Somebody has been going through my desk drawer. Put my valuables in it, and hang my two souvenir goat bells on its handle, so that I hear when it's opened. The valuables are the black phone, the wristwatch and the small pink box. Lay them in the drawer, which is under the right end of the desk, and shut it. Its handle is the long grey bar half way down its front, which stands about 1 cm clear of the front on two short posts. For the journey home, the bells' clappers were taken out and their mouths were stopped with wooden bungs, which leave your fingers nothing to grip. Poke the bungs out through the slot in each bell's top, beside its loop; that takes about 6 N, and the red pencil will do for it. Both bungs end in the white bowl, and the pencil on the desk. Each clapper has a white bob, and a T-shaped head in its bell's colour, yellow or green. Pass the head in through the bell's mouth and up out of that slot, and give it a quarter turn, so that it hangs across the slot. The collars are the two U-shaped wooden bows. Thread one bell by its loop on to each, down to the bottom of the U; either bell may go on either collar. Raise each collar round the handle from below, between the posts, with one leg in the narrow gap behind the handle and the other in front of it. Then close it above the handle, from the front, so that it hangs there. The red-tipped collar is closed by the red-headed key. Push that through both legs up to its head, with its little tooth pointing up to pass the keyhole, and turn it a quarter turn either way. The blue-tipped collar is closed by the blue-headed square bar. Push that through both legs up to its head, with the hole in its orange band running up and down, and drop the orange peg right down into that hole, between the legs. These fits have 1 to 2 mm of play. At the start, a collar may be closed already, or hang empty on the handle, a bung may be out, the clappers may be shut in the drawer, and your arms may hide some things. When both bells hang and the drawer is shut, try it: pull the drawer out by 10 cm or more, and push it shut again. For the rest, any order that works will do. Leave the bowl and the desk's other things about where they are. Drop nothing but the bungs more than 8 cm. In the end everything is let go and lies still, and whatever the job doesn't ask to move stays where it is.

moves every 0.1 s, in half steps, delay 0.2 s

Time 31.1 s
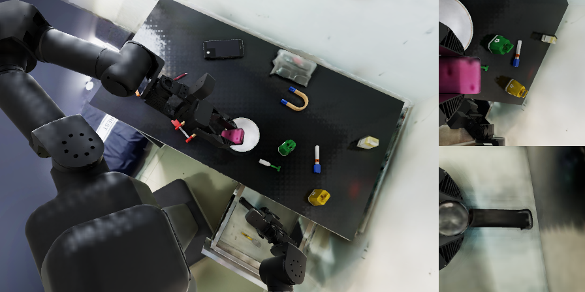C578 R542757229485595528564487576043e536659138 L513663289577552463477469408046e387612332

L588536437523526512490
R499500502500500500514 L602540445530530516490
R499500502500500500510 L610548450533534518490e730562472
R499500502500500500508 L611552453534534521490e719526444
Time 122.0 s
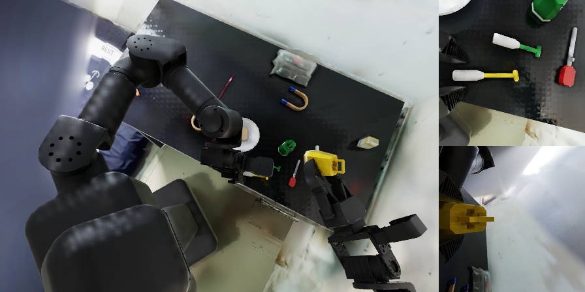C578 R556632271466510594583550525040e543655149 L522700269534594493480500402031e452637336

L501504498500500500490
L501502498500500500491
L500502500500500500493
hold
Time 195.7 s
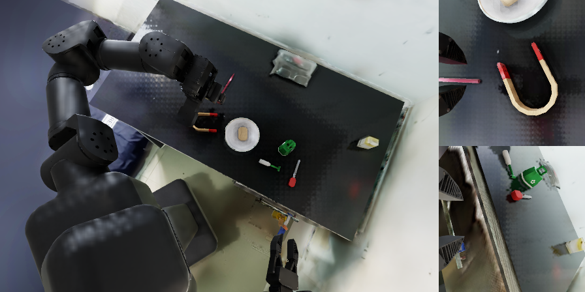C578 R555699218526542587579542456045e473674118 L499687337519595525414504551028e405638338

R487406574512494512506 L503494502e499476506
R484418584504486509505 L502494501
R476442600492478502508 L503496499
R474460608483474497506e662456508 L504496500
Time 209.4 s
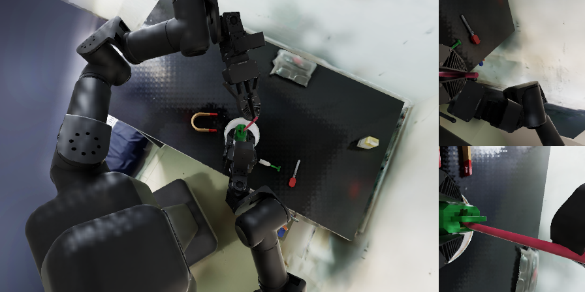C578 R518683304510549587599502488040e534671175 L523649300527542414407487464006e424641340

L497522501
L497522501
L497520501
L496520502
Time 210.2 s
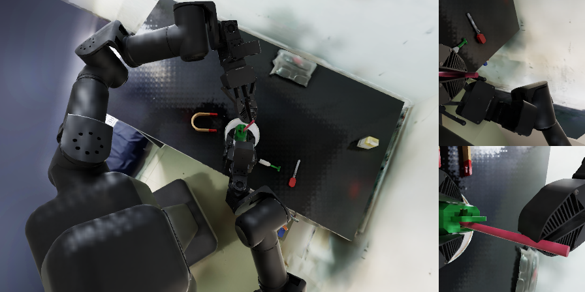C578 R518683304510549587599502488040e534671175 L522655301527542413407487465006e422643339

L497518501
L497518501
L497518501
L496516502
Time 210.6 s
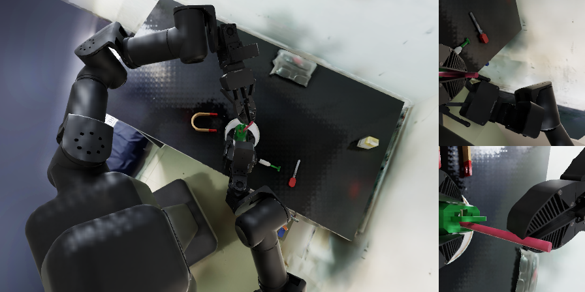C578 R518683304509549587599502488040e534671175 L521658301528542413407487464006e421644339

L499510502
L499506502
hold
hold
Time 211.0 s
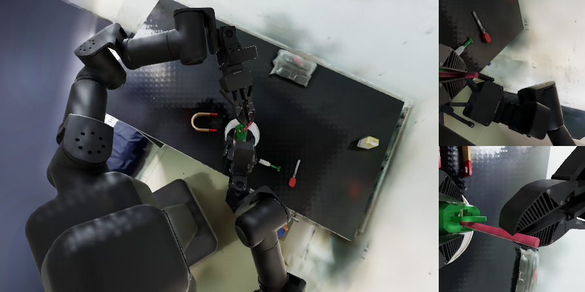C578 R518683304509549587599502488040e534671175 L521660301527542413407487464006e420644339

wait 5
L506474499
L509446496
L512430496
L512430496
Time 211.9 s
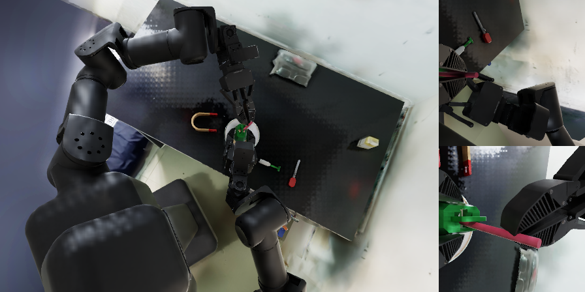C578 R518683304510549587599502488040e534671175 L521658301527542414408486464006e421643339

L510430495
L510428495
L508444514510498495494
L504462535522498490494
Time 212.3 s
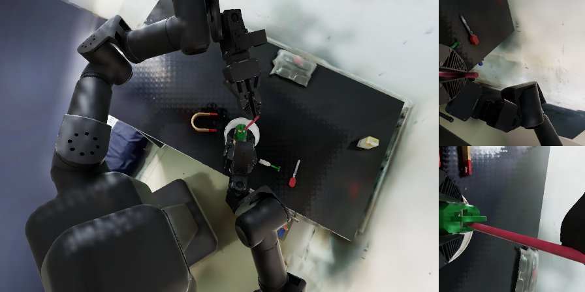C578 R518683304510549587599502488040e534671175 L524645300527543414408486464006e425640340

L495498565541496487494
L489524583554496484494
L477540580558500489494
L469546570561504493494
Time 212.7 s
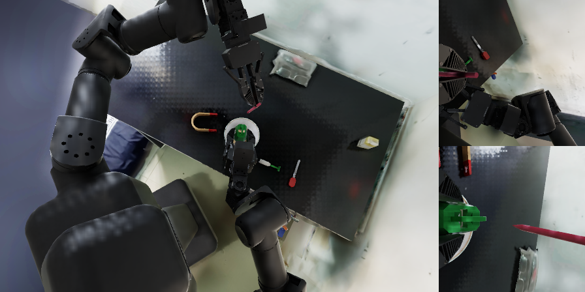C578 R518683304510549587599502488040e534671175 L524641311533559426408502460006e425634342

L464556558560510497494
L461562549559516503494
L459574536556520508494
L458580526555522510494
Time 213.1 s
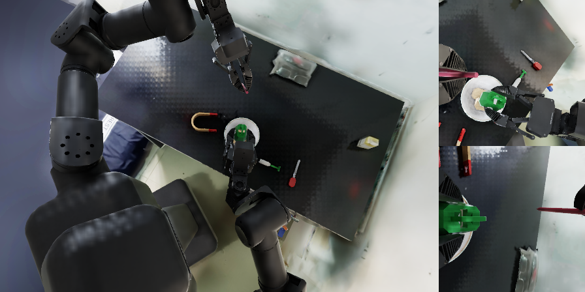C578 R518683304510549587599502488040e534671175 L518651326535584458407524471006e416629342

L456588518554526515494
L457592513552528518494
L456592515550530519494
L452590520548532518494
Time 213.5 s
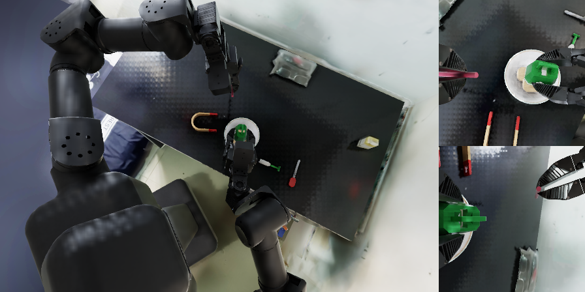C578 R518683304510549587599502488040e534671175 L510668333524597492403523497006e411628342

L445588532545530518494
L438586540542528519494
L457576525527518514494
L478566505509508508494
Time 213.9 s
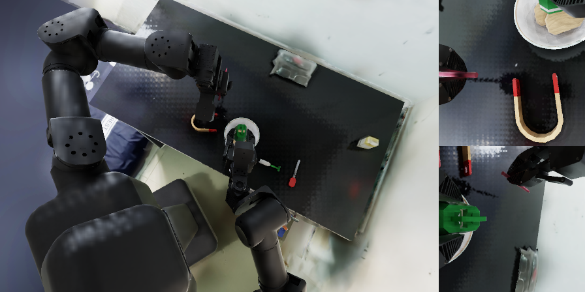C578 R518683304510549587599502488040e534671175 L500685340514596524403508524006e407629341

L493548500
L497536498
L498526499
L498520499
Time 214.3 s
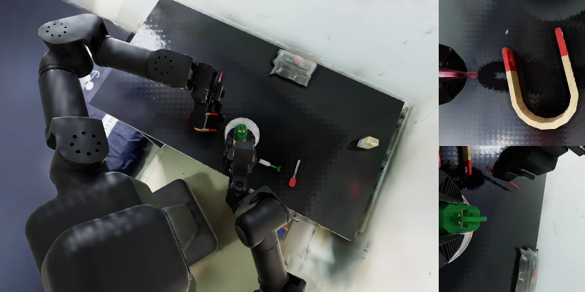C578 R518683304510549587599502488040e534671175 L496697343511594532405501530006e405630340

L500510500500500500506
L501504498
hold
hold
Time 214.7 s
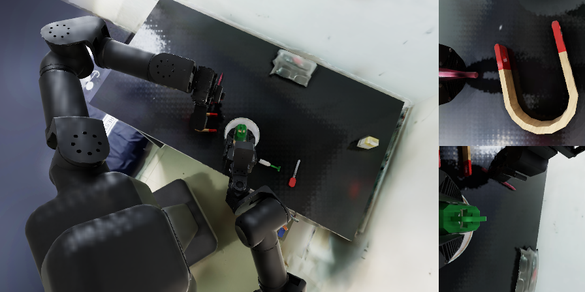C578 R518683304510549587599502488040e534671175 L496700343511594532405501531006e405631340

hold
L501502498500500500514
L500500500500500500507
hold
hold
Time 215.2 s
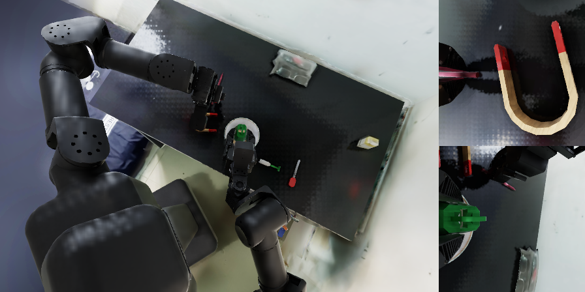C578 R518683304510549587599502488040e534671175 L496700343511594532405501531011e405631340

hold
hold
L500500500499500502511
L500500500500500500511
L502500501500500500509
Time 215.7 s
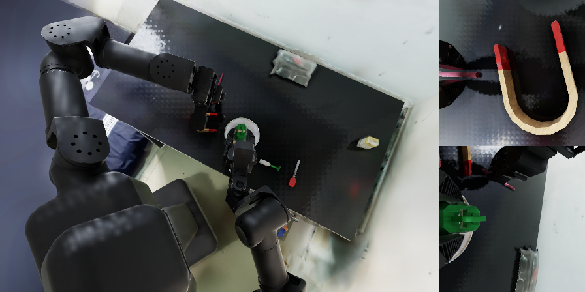C578 R518683304510549587599502488040e534671175 L496700343511594532405500531014e405631340

hold
hold
hold
hold
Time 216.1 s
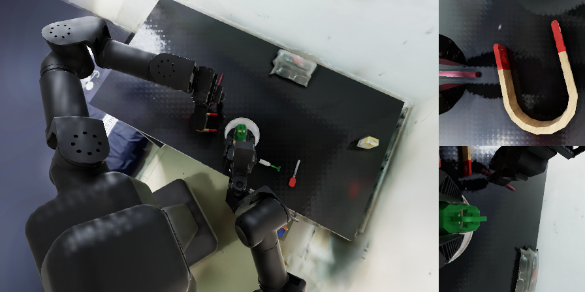C578 R518683304510549587599502488040e534670174 L496700343510594532405500531024e405631340

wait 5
R512462461507494511490 L499466494
R525424421514486520490 L496432488
R544400410518488520490 L497426482492490490500
R537400410517488522490 L494440475483482485500
R538402408517490522490e499464391 L488456469475472480500
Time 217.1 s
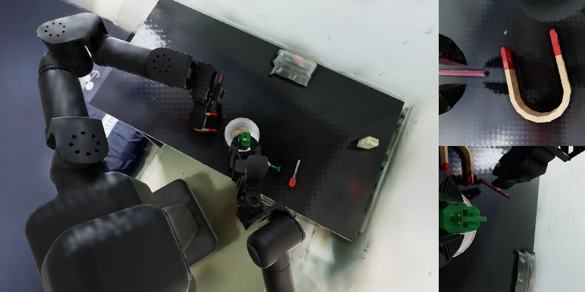C578 R520674293498544590599514496040e537667162 L495693340510595530404501529024e404628340

R539400409518490520490e489462395 L485466463467464473500
R538402408518488520490 L481472462465460474500
R540404407517488522490 L479474461465460474500
R540408407517490522490 L486472461465460474500
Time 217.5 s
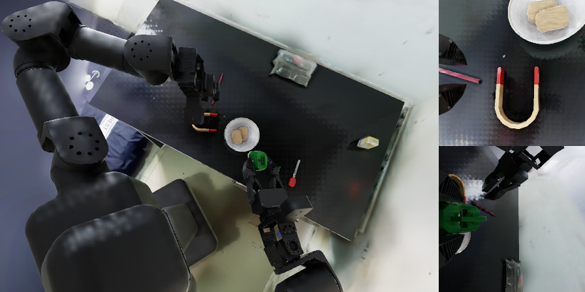C578 R526654274481532593595531509040e537658140 L493684333522597512402521504024e394618337

R542408408515492521490 L489474460464460478500
R528448447507496511490 L505474458463462480505
R517486487e494500494 L516474458461462479505
Re499512506 L533472457460460480505
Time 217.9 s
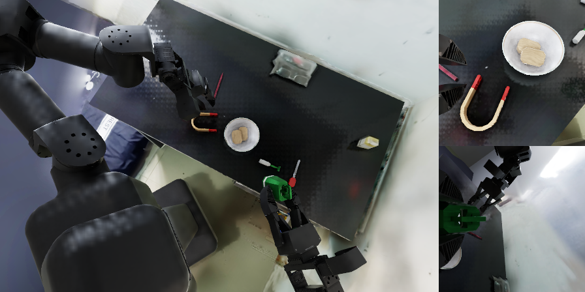C578 R532636256469518593587544521040e533646122 L491678324539592493412535468025e383608330

R502496501 L545474457459460482500
R503498499 L567472452458464484500
L580474450456464487500
L588480448462468493500
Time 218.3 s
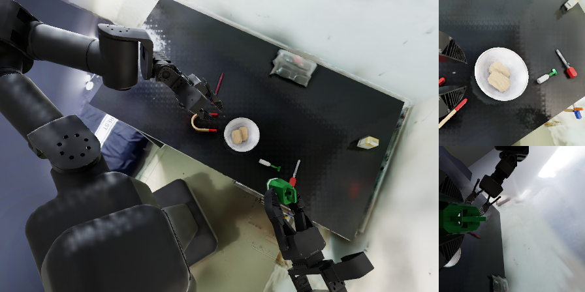C578 R533635255469517593587545521040e532646121 L500672314556581480432530433030e383610330

L588490448468470499500
L576504448480478506500
L562518453490484513500
L552526454497490517505
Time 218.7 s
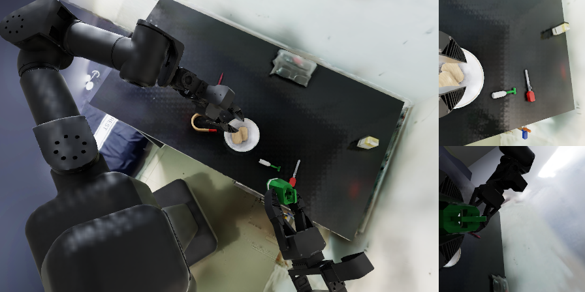C578 R533635255469517594587545521040e532646121 L517670302564573474452511413030e400620339

L546534456501494522505
L541540457504496524505e637538495
L536542456508496526500e629522485
L543562442510496537500
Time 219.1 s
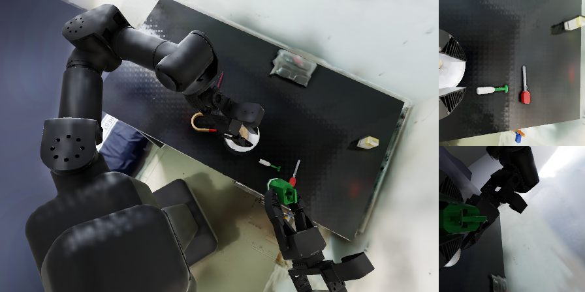C578 R533635255469517594587544521040e532646121 L527676293555580477458503409034e428628342

L551580433517498548500
L530554459512500531500
L511516497505500508500
L501502510
